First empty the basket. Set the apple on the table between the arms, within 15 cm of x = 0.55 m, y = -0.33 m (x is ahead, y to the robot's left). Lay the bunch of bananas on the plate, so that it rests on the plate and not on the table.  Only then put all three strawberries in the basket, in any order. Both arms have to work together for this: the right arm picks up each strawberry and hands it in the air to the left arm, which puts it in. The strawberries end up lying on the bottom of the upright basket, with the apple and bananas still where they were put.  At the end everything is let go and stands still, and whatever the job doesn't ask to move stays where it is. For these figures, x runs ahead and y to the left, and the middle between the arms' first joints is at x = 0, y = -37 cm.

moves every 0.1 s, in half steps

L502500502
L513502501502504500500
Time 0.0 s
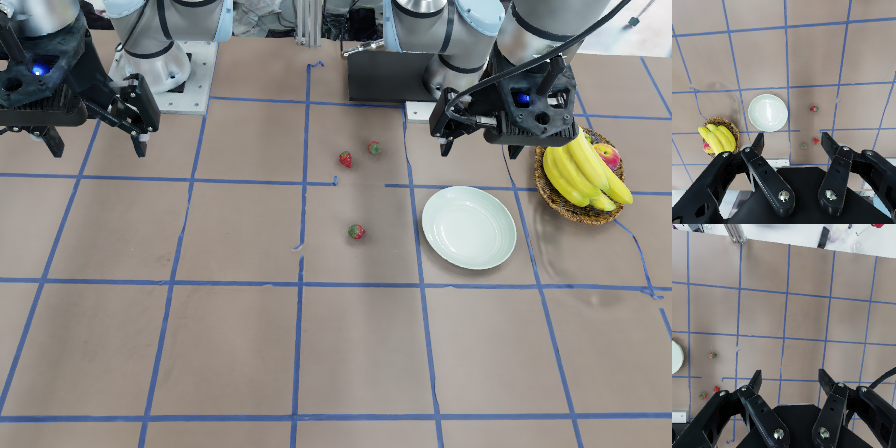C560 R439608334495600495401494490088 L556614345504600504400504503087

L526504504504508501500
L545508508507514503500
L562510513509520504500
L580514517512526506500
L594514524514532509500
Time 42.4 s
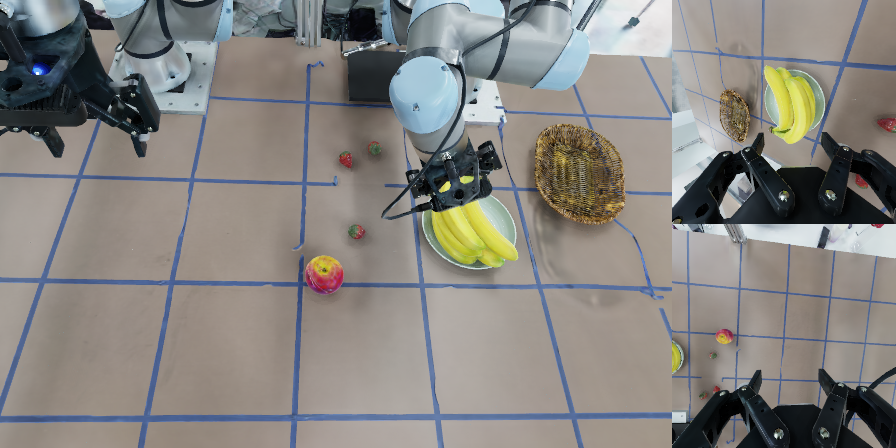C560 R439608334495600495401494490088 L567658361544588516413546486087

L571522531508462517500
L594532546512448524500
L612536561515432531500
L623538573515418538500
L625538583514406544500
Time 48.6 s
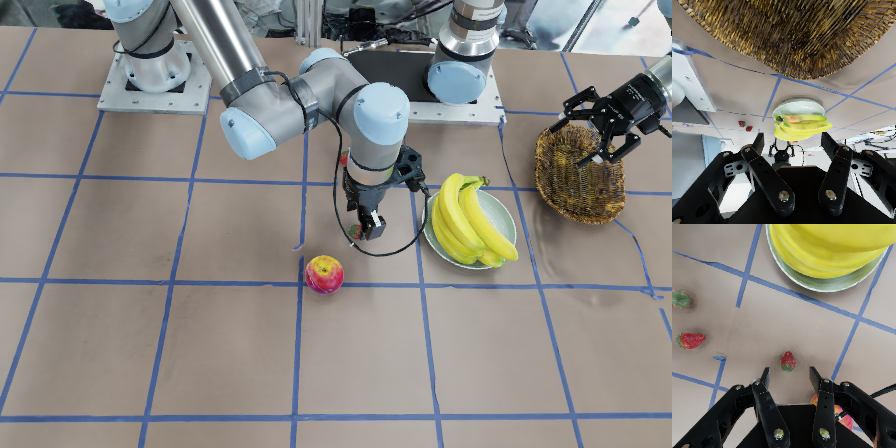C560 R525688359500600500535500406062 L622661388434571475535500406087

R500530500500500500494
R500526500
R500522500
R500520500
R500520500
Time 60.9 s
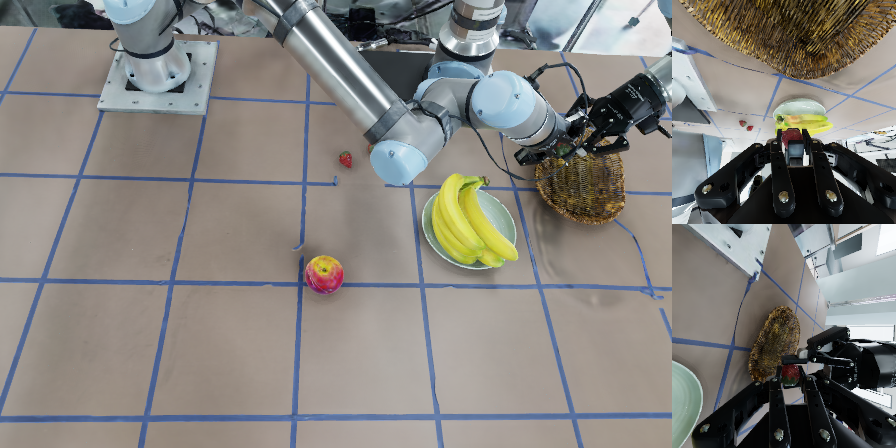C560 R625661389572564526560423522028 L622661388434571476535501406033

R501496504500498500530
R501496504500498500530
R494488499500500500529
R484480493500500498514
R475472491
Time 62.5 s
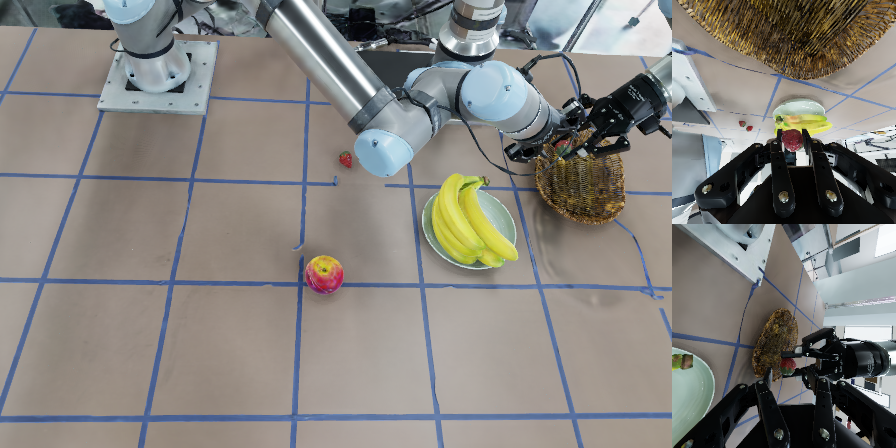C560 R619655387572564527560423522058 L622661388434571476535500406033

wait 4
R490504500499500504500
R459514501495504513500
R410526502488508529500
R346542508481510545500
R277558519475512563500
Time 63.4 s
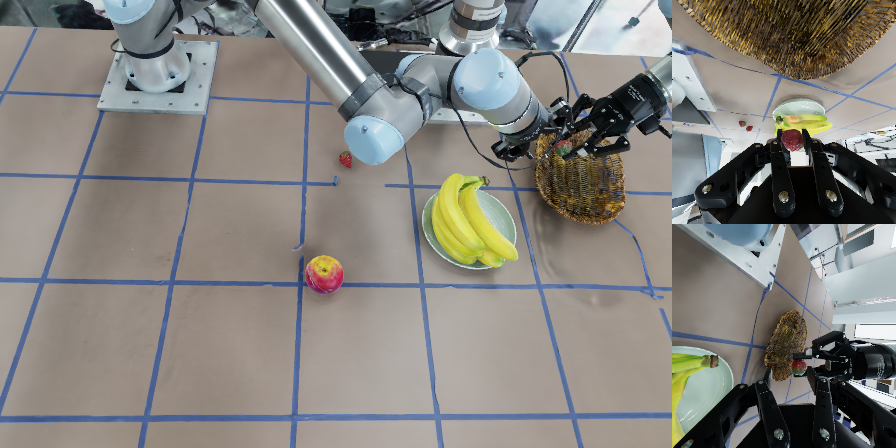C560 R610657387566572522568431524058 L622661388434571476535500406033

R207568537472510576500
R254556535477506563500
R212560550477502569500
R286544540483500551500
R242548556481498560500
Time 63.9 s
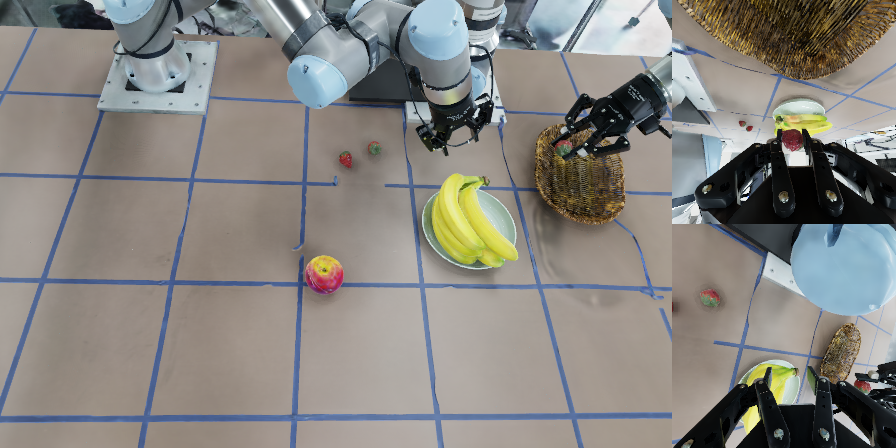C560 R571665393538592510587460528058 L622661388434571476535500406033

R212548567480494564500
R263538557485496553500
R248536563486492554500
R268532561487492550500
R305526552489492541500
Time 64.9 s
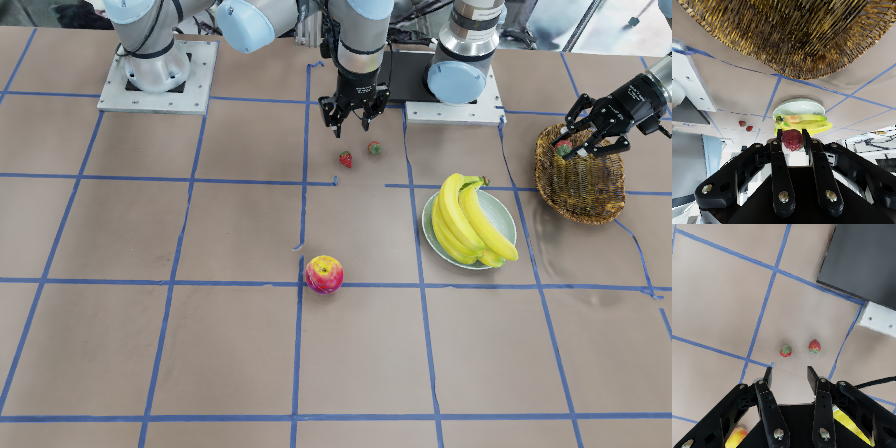C560 R521673406501600500594499535058 L622661388434571476535500406033

R494502501
hold
hold
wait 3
R502508500 L508508500501500494490
R502514500 L516518500504500489490
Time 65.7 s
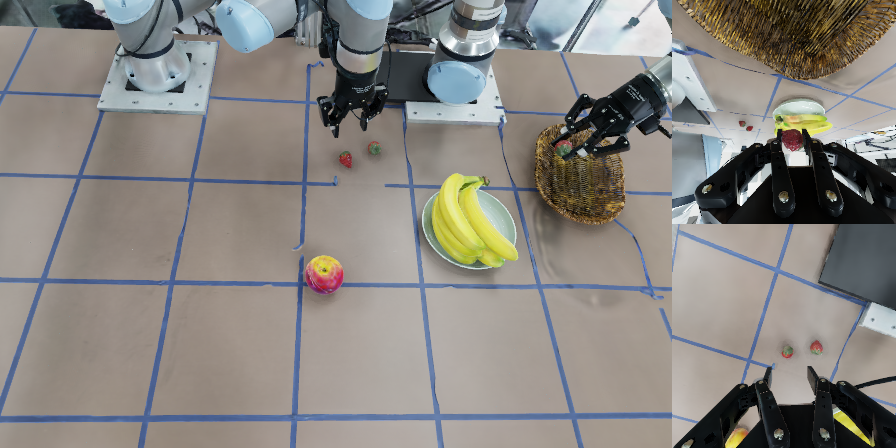C560 R520673406500600500594500535058 L622661388434571476535500406033

R502522500 L523528501506500482490
R500526502 L527534500508500480490
R500530502 L529536500507500478490
R500530502 L531538499507500478490
R500532502 L531538499507500478490
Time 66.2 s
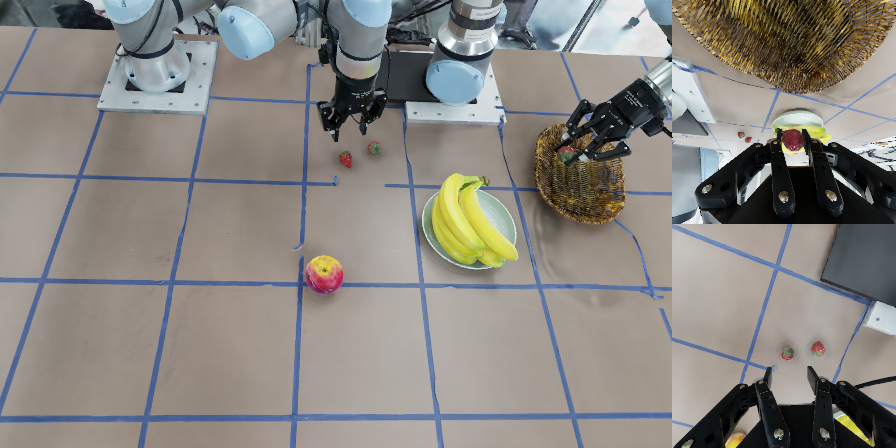C560 R520677406500600500594500535058 L626666388442578478535500406033

R500532502 L531538499507500478490
R500532502 L531540499509500477490
R500532502 L533540499509500477490
R500532502 L533540499509500477490
R500530502 L533540499509500477490
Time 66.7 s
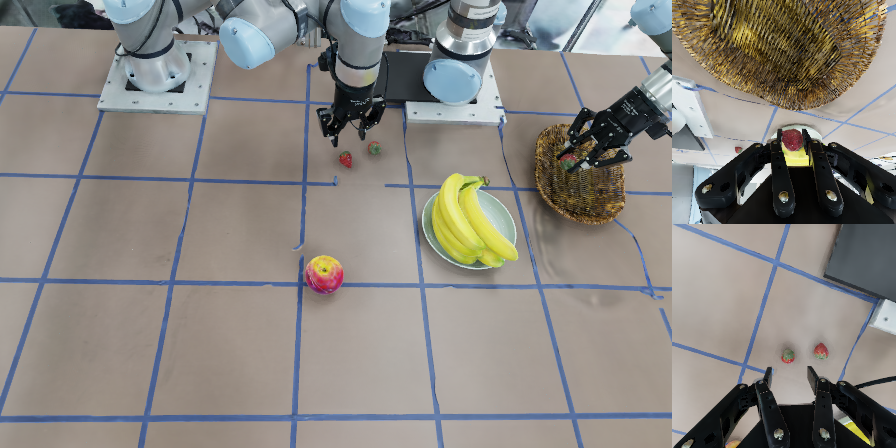C560 R520681406500600500594500535058 L631672388452586482535500406033

R500530502 L531540499509500477490
R500532502 L531540499509500477490
R500532502 L531540499509500477490
R500532502 L531538499509500477490
R500532502 L533540499507500478490
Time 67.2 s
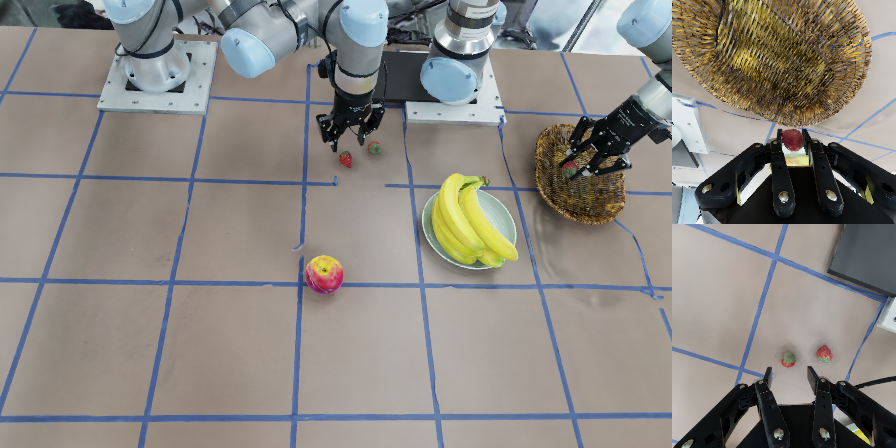C560 R520685406500600500594500535058 L636678388462592486535500406033

R500532502 L533540499507500476490
R500532502 L533540499507500476490
R500530502 L530538497509500477490
R500524502 L522530499506500482490
R500522502 L520528498507500484490
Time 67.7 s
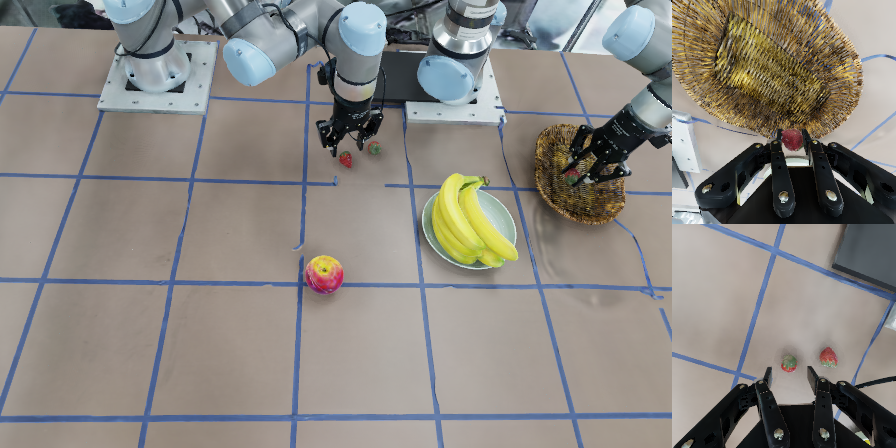C560 R520690406500600500594500535058 L640683387473596490535500406033

R500522502 L518526498505500487490
R500522502 L518526500505500487490
R500520500 L518526500505500487490
R500520500 L518526500505500487490
R500518500 L516524498505500487490
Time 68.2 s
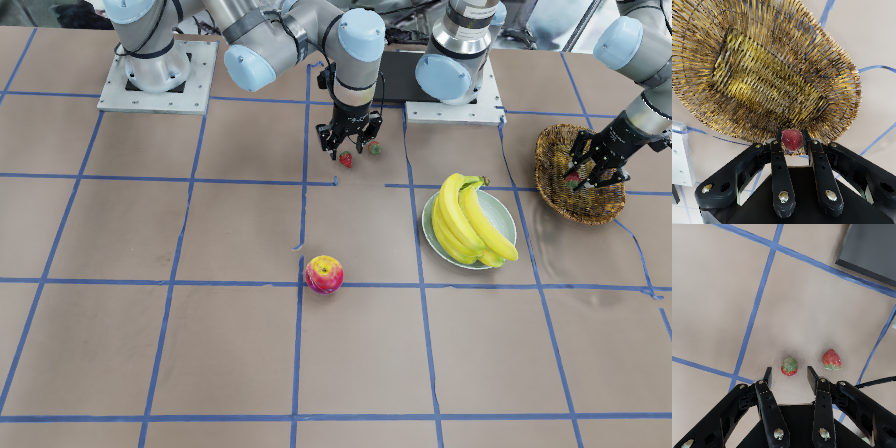C560 R520693406500600500594500535058 L643687387480598492535500406033

R500516502 L514520499504500489490
R500514502 L510520500503500493490
R500514502 L506518499
R500512502 L504518499
R500512500 L504516499
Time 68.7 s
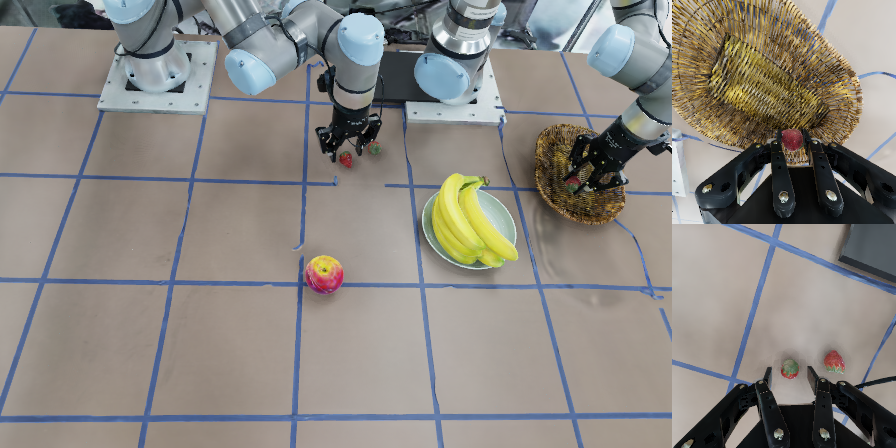C560 R520694406500600500594500535058 L645690387484598494535500406033

R500512500 L504516499
R500510500 L504514499
R500510502 L502514500
R500508502 L502512500
R500508502 L502512500
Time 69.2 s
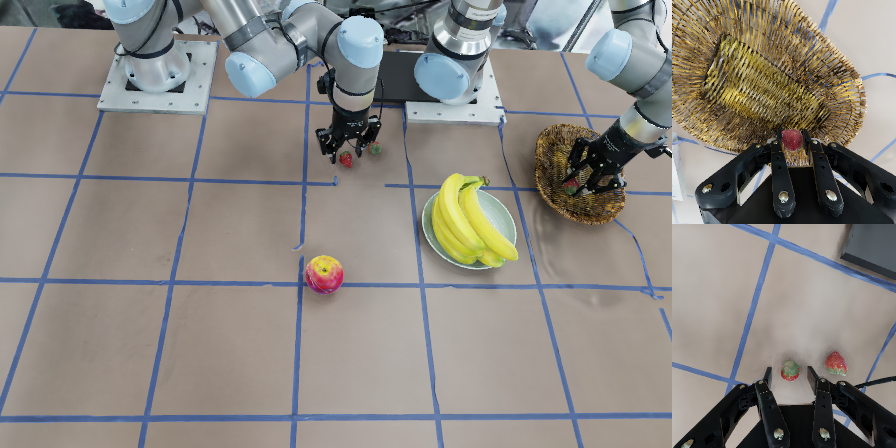C560 R520696406500600500594500535058 L645692387484598494535500406033

R500508500 L502510500
R502508500 L502510500
R502508500 L502508502
R500506502 L502508502
R500506502 L502508502
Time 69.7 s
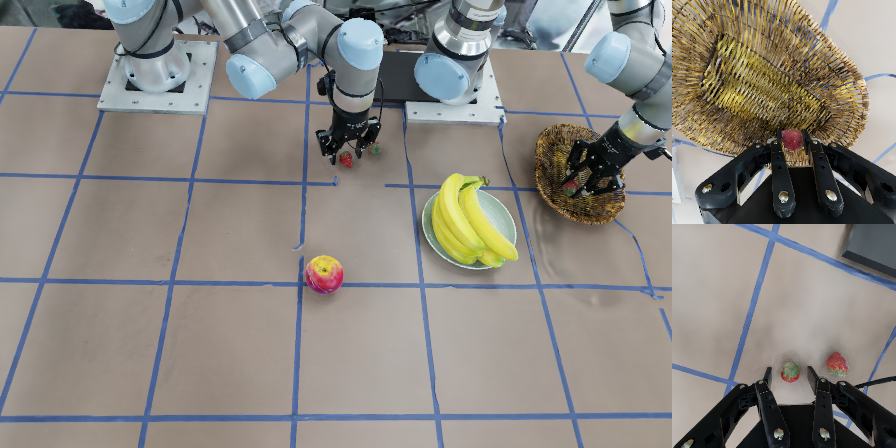C560 R520697406500600500594500535058 L645693387484598494535500406033

R500506502 L502510502
R500506502 L502510500
R500508500 L502510500
R500508500 L502510500
R500506500 L502508500
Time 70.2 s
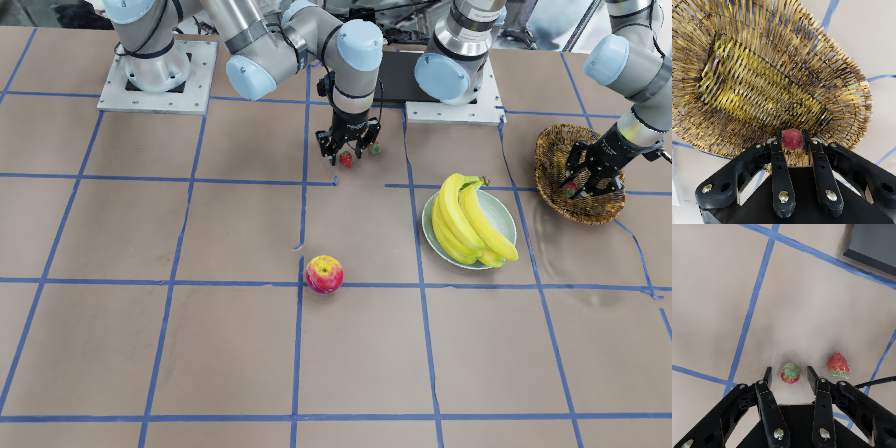C560 R520697406500600500594500535058 L645695387484598494535500406033

R500504502 L502506500
hold
hold
hold
hold
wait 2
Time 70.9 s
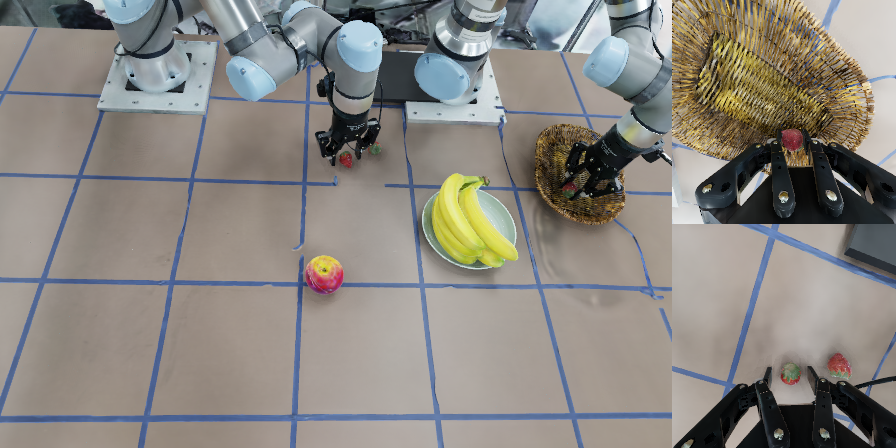C560 R520698407500600500594500535058 L646695387484598494535500406033

R502500500500500500460 L500498500500500500540
R502500500500500500460 L500498500500500500540
R502500500500500500460 L500498500500500500540
L500498500500500500540
R500498498500500500460 L500498500500500500540
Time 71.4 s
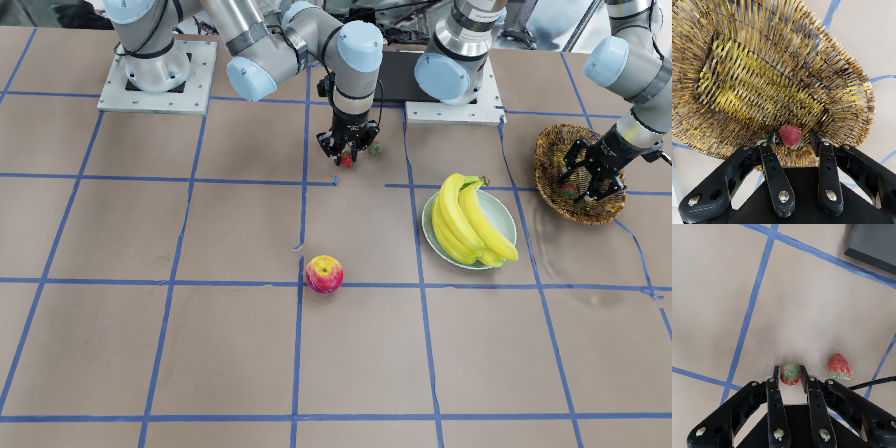C560 R520698407500600500594500535032 L646695387484598494535500406064

R500498500500500500465 L500498500500500500531
R500488500500500500473 L498486500500500500516
R500480500500500500473 L496476501500500500515
R500470500500500500473 L492464500500500500507
R500466500 L490462500
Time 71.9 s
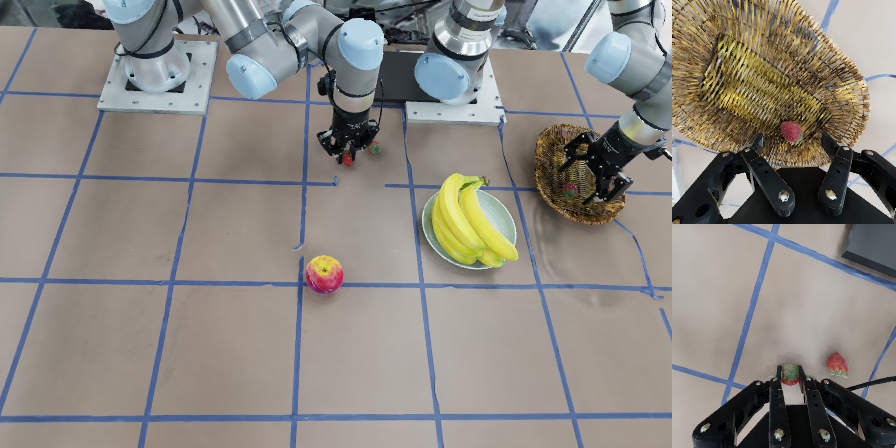C560 R520697407500600500594500535027 L645693387484598494535500406087

R500464500 L484460500497500507500
R500462500 L475462499495500513500
R500460500 L471462498492500518500
R500460500 L469464499493500522500
R500460500 L467466499491500525500
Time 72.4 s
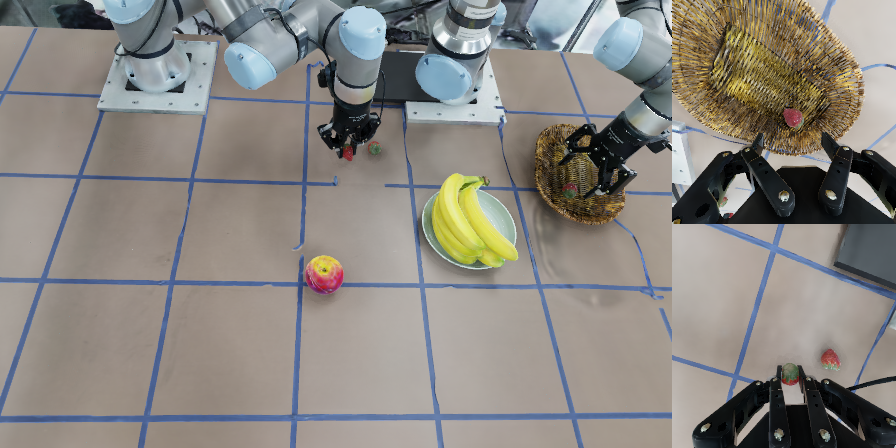C560 R520691407500600500594500535027 L642687387477597492535500406087

R500460500 L463466500489500525500
R500460500 L461466501490500527500
R500460500 L463468500490500527500
R500460500 L461468501490500527500
R500460500 L461468501490500527500
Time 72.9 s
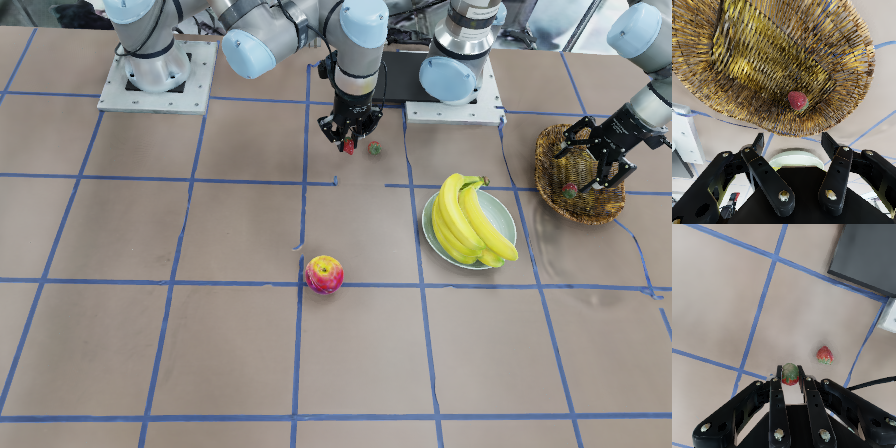C560 R520685407500600500594500535027 L636682388464592487535500406087

R500460500 L461468499490500527500
R500460500 L463468498490500527500
R500460500 L463468498490500527500
R500460500 L463468500488500529500
R500458500 L461466501488500529500
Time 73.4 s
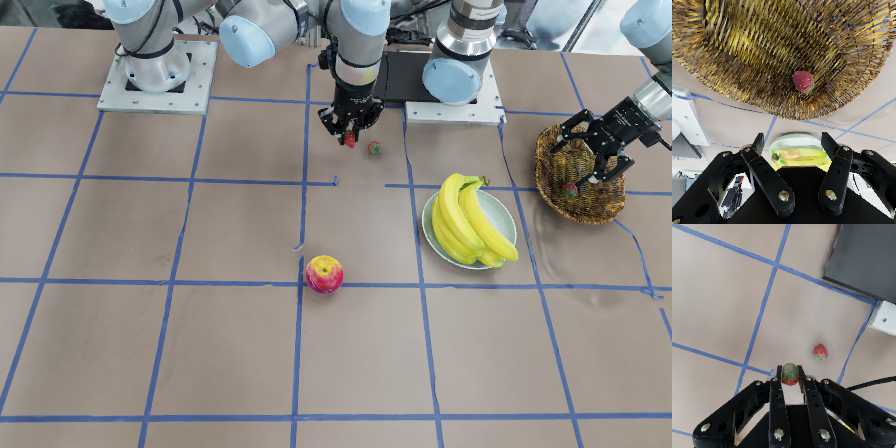C560 R520679406500600500594500535027 L631677388451585482535500406087

R500460500 L463468500490500527500
R500460500 L461466501490500527500
R500460500 L461466501490500527500
R500460500 L461466499490500529500
R500460500 L463468500490500527500
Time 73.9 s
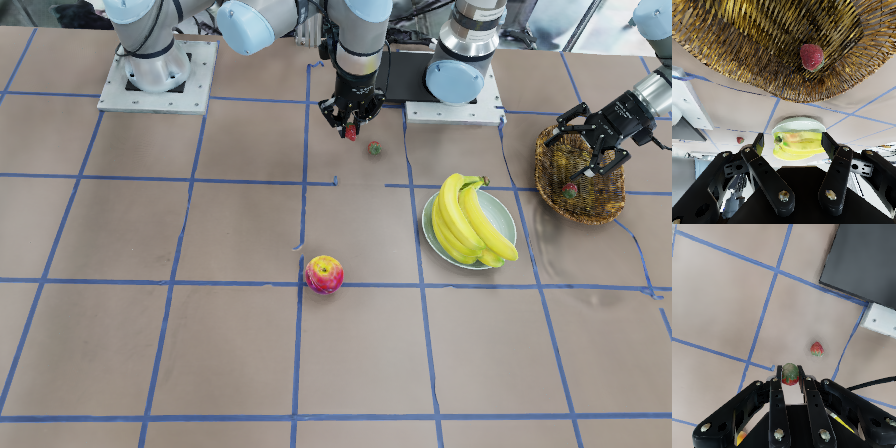C560 R520674406500600500594500535027 L625672388440577478535500406087

R500470500 L473476498493498522500
R500478500 L481484498495498515500
R500488500 L489492498496498509500
R500492500 L496496499
R500496500
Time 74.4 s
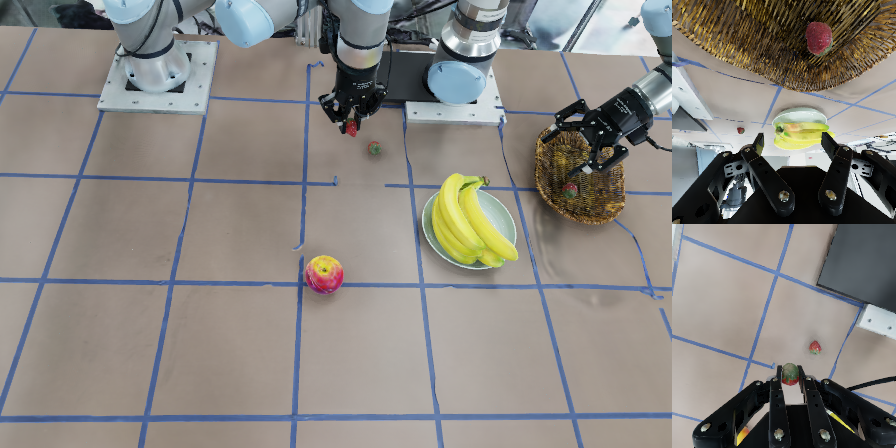C560 R520671406500600500594500535027 L622669388434571475535500406087

hold
hold
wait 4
R516500496501500496490
R564498482503502487490
R635496461506506472490
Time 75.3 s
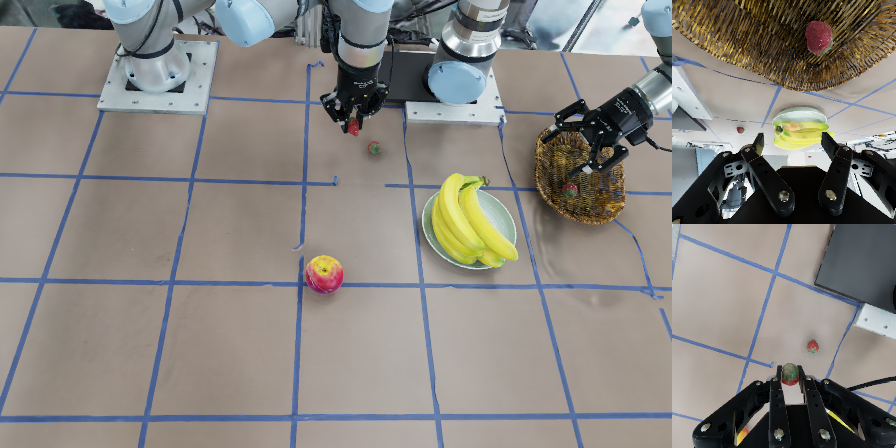C560 R521670406501600500594499535027 L622669388434571475535500406087

R716494441509508457490
R792492424514510442490
R746494436513508450490
R784494434517506441490
R709496453513504456490
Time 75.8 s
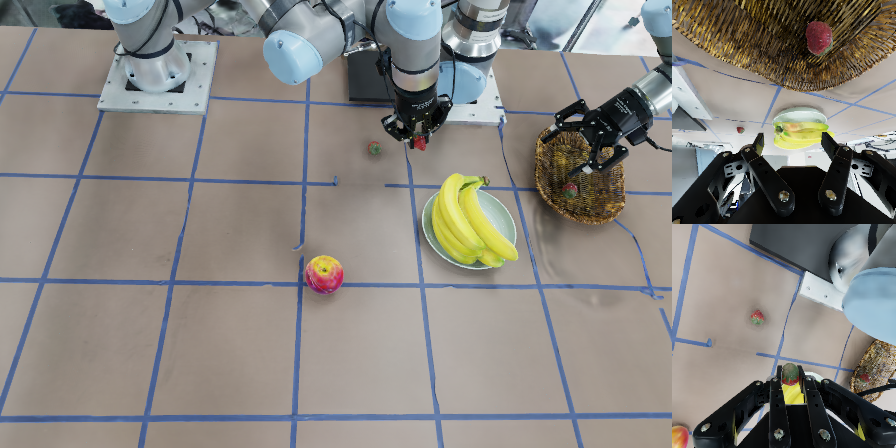C560 R555669397525597505592475530027 L622669388434571475535500407087

R750496452517502447490
R779496454521498440490
R730498465517498449490
R746498471520494444490
R736502482522492444490
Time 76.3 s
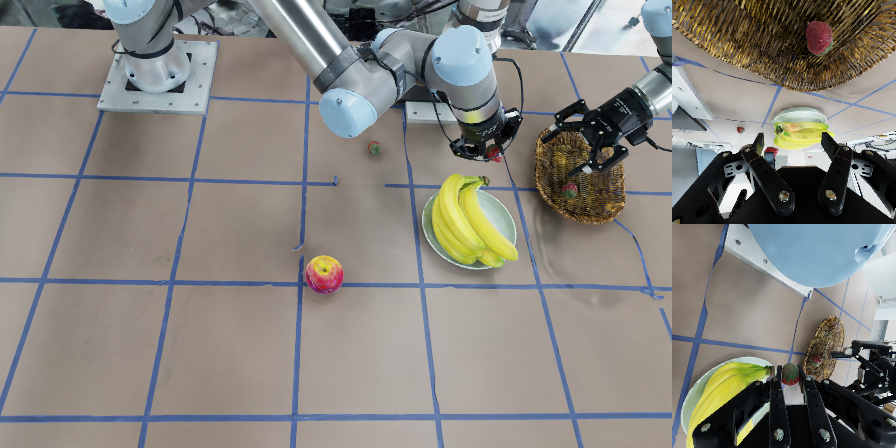C560 R595668390553584515580445526027 L622669388434571475535500406087

R728504492524490443490
R699506500523488448490
R649508505517490459490
R595508505512492473490
R554506504507496484490
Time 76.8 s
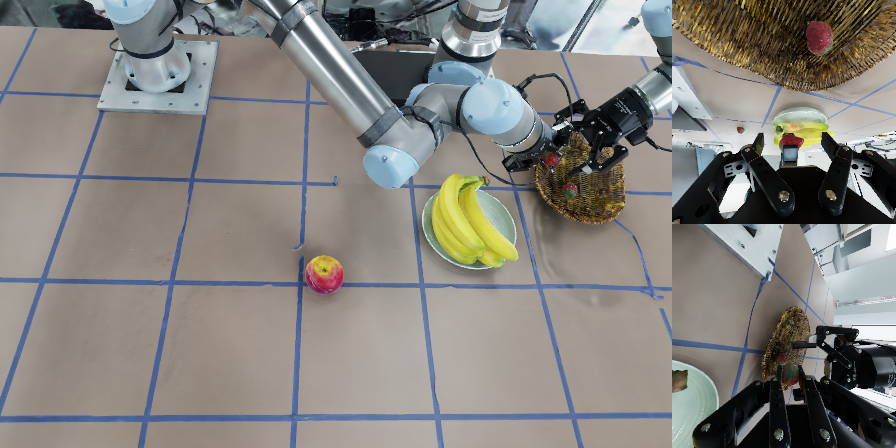C560 R622668389570567525563425523027 L622669388434571475535500406087

R527506502504498491490
R513506501
R506504501
R502504500
R502504500
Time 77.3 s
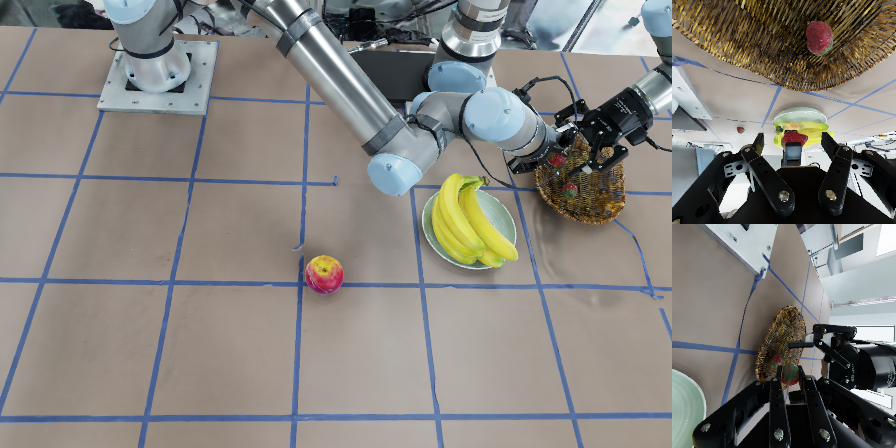C560 R625668390572564527560423522027 L622669388434571475535500406087

hold
L500500500500500500460
L500500500500500500460
L500500500500500500460
hold
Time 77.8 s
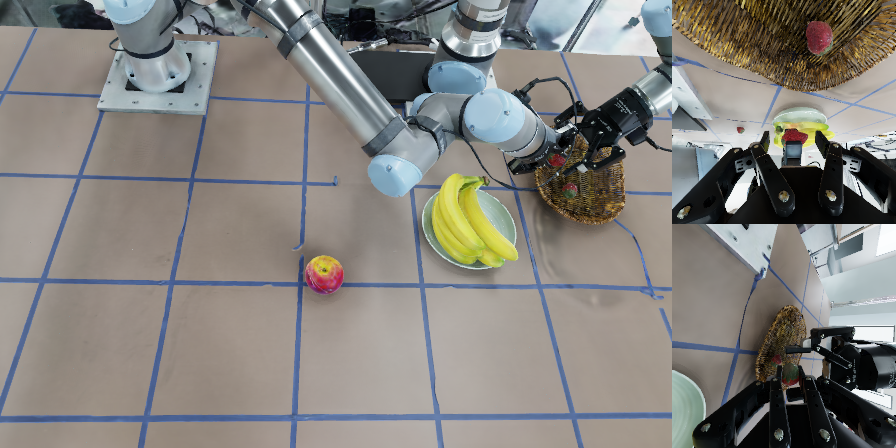C560 R625669390572564527560423522027 L622669388434571475535500406065

L500500500500500500460
L500500500500500500460
L500500500500500500460
L500500500500500500460
L498500502500502500464
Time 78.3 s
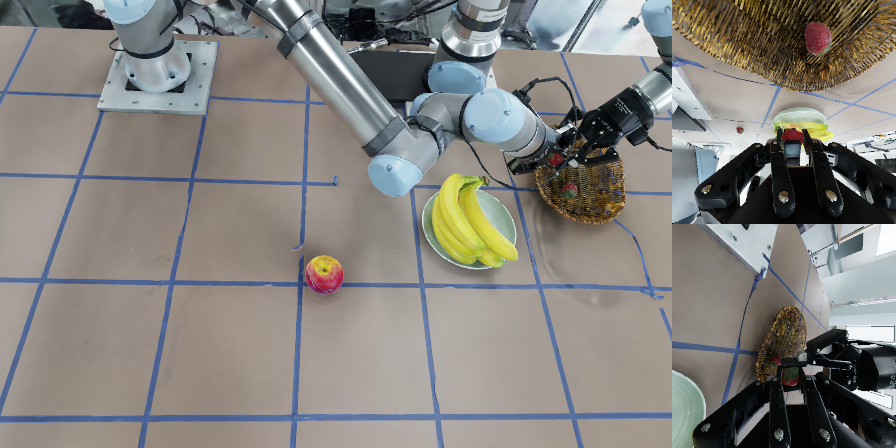C560 R625669390572564527560423522027 L622669388434571475535500407034

L498500502500502500466
L497500503500502500466
L496500501502500500466
hold
R498498498498500500532
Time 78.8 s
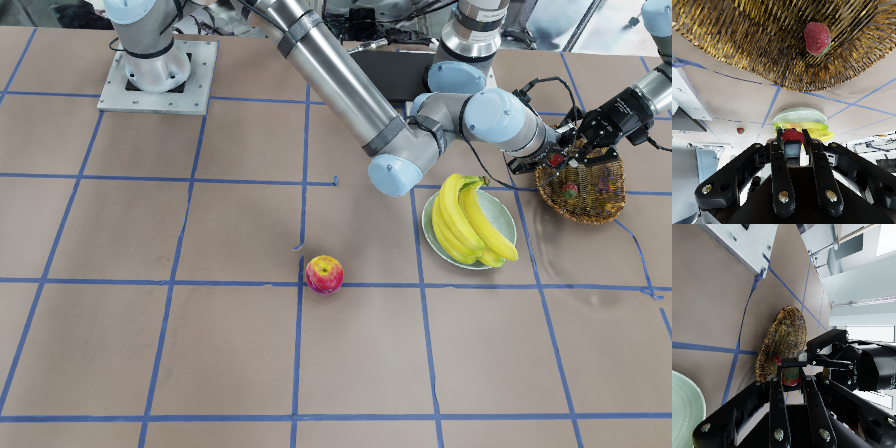C560 R625669390572564527560423522027 L622669388434571475535500406033

R498498498498500500532
R498500498500500500532
R498500498500500500532
R491492496500500500530
R482482494500500500514
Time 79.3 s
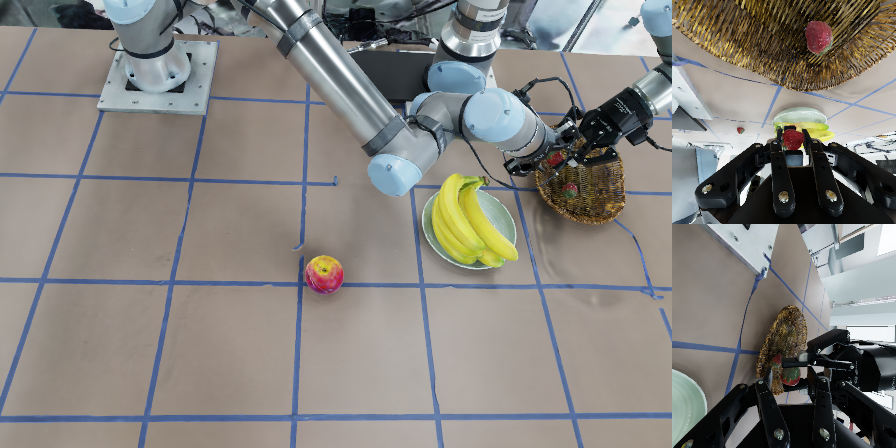C560 R625669390572564527560423522059 L622669388434571475535500406033

R475474489
R469468489
R466466487
R466468487
R475474489
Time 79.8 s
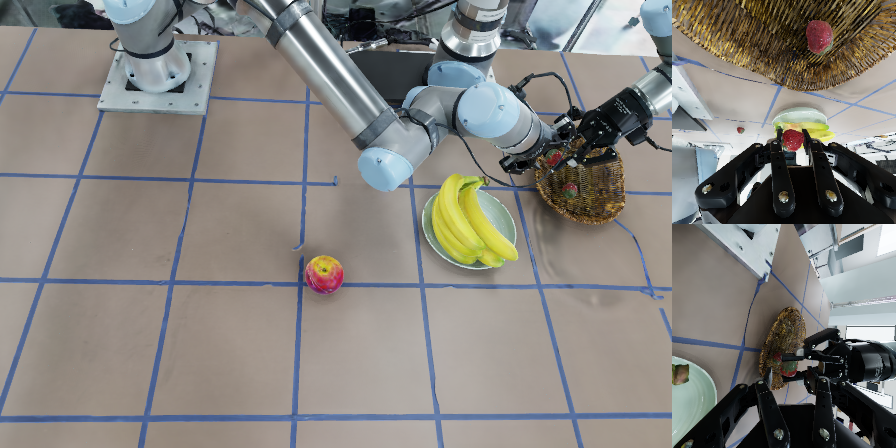C560 R620665388572564526560424522058 L622669388434571475535500406033

R482482494
R491488496
R495494497
R498496498
hold
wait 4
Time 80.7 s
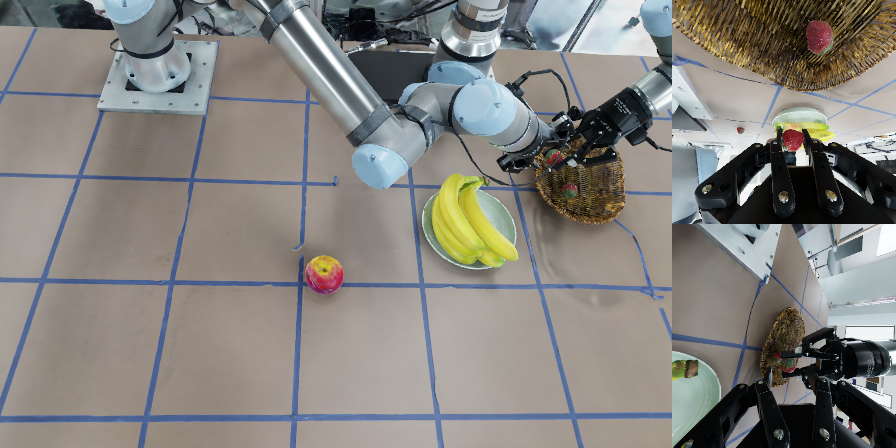C560 R619663387572564527560423522058 L622669388434571475535500406033

hold
R490502502500500502500
R465508508498504511500
R422516516497508523500
R367526528494512538500
R307538545493516553500
R252548566492518563500
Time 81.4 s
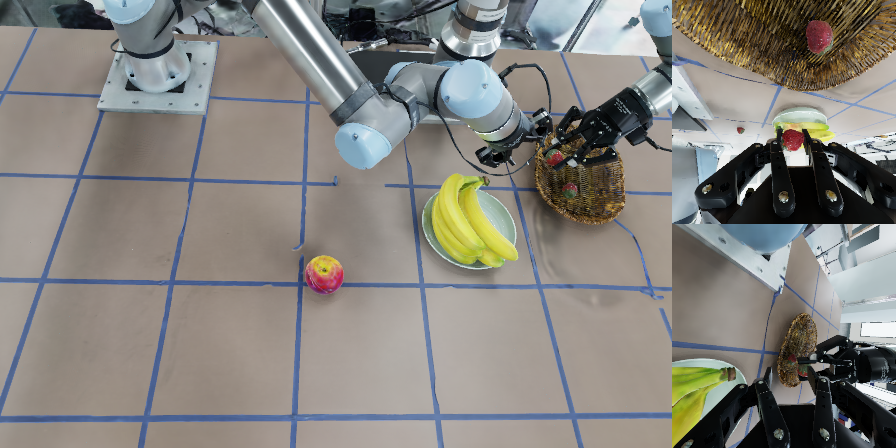C560 R605666391563574522571433521058 L622669388434571475535500406033

R291540557493514553500
R260546572492512557500
R234550586491510559500
R284540571492508547500
R262544582493506551500
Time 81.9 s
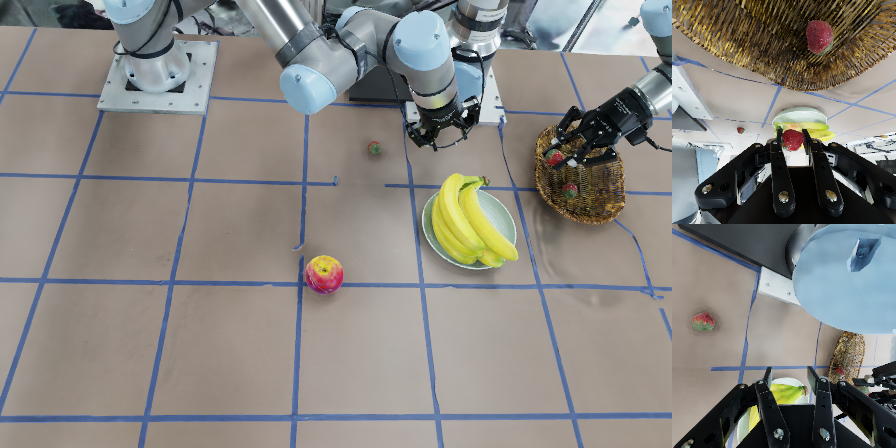C560 R569672401540590516589457518058 L622669388434571475535500406033

R261544587493504549500
R269542585493504549500
R307536572495502540500
R366524551496502528500
R419516531498500517500
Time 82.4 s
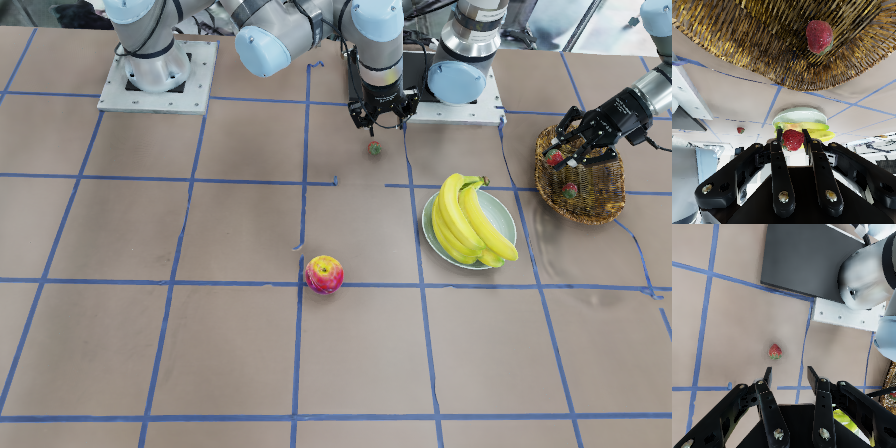C560 R540677412521597512596477517058 L622669388434571475535500406033

R456508516498500509500
R479506507
R488504503
R494502501
hold
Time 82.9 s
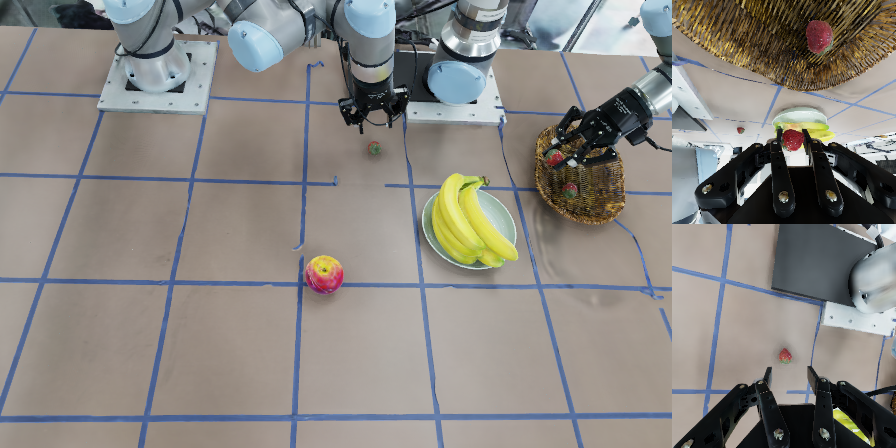C560 R535678414517598511597481517058 L622669388434571475535500406033

hold
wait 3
R504506499 L512508506503498495490
R504510499 L521514510506496488490
R504516501 L530522514509492484490
R502520502 L530524514510492481490
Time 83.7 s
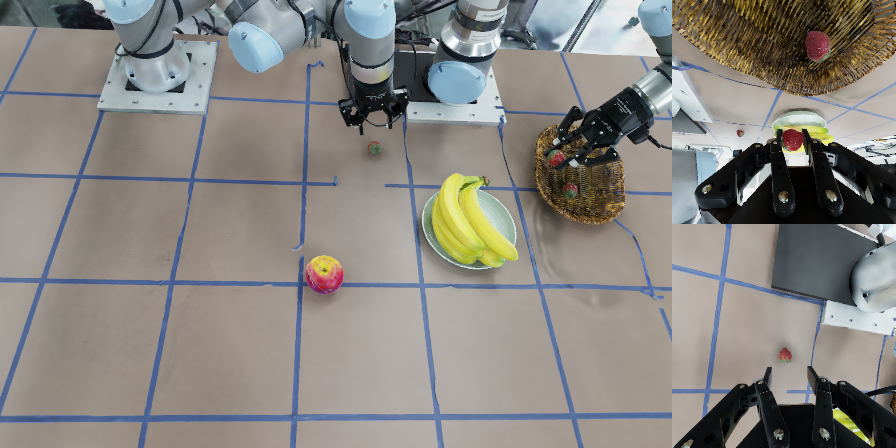C560 R535679414517598511597481517058 L624671388437574476537501407033

R503522503 L532526515510490481490
R501524504 L535528517512490479490
R503526503 L536528516512488479490
R503526503 L535528517512490479490
R503526503 L535528517512490479490
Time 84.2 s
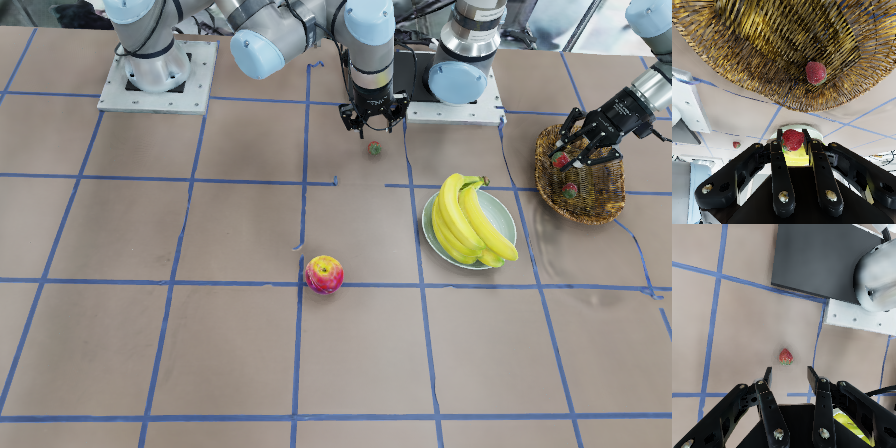C560 R535682414517598511597481517058 L629675391447582477541502409033

R503526503 L535528517512490479490
R501526506 L537528518511488477490
R501524506 L535528517512490479490
R501524506 L535528517511490477490
R503524503 L537528518511490477490
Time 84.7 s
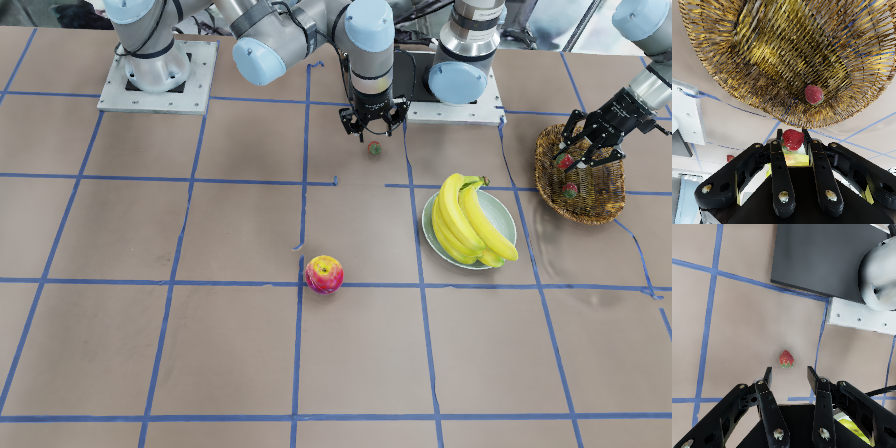C560 R536685414517598511597481517058 L634678393457588480546502411033

R503526503 L537528518511488477490
R503524503 L535526517512490479490
R501526504 L535528517512490479490
R501526504 L535528517512490479490
R501526504 L535528517512490479490
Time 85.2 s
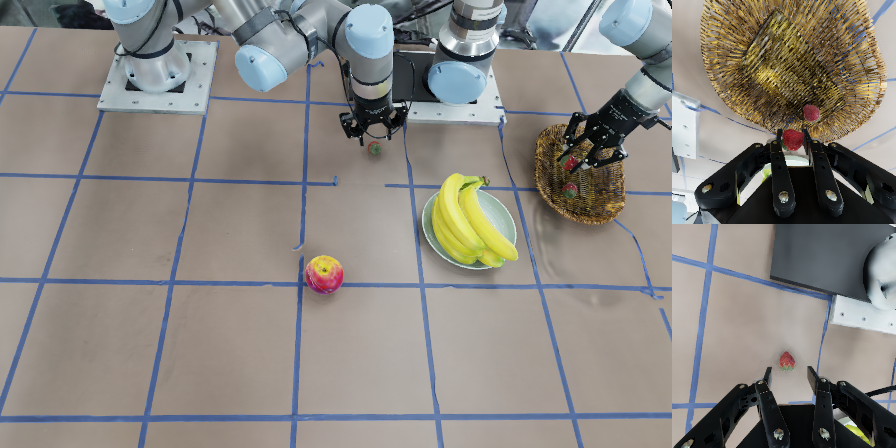C560 R536689414517598511597481517058 L640683396469594483551502414033

R501524504 L532528515512490479490
R503524503 L530528516510490481490
R503522503 L527526512510492481490
R501520504 L523524513509492484490
R501518504 L521524512507492486490
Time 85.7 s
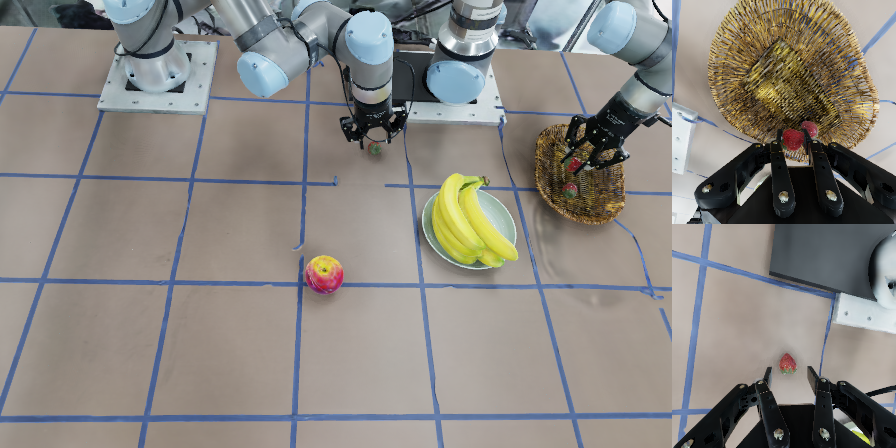C560 R537692414518598511597481517058 L645687398480597487555501417033

R501518504 L519522510508494488490
R501516504 L516520509506494488490
R501514504 L512516508506496490490
R501512504 L510516506503496493490
R501512504 L505516505
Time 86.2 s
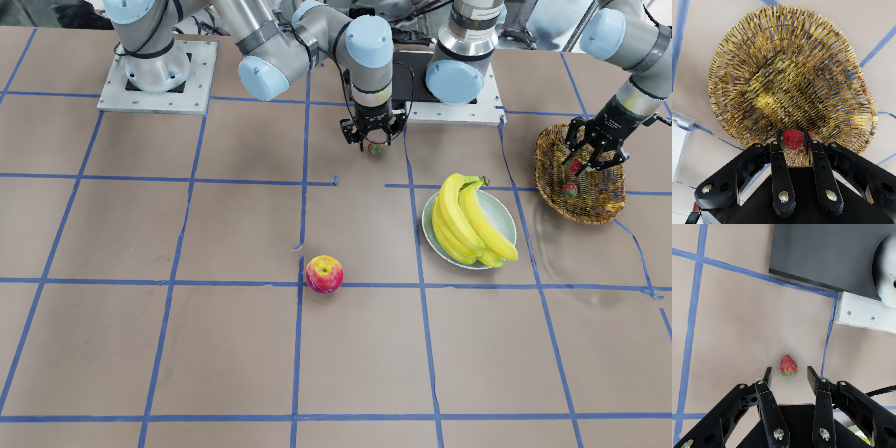C560 R537694415518598511597481517058 L647689399486598490558500418033

R501512504 L505516503
R500510502 L503516503
R498510502 L503516503
R498510502 L503516503
R498510502 L502514502
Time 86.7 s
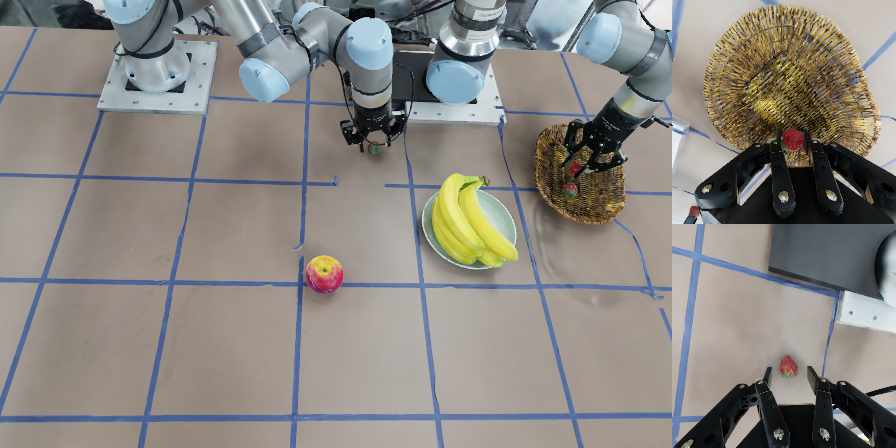C560 R537695415518598511597481517058 L648691399487599489558499419033

R498508502 L500512502
R500508502 L500512502
R500508502 L500510502
R500508502 L500510502
R500506502 L500510502
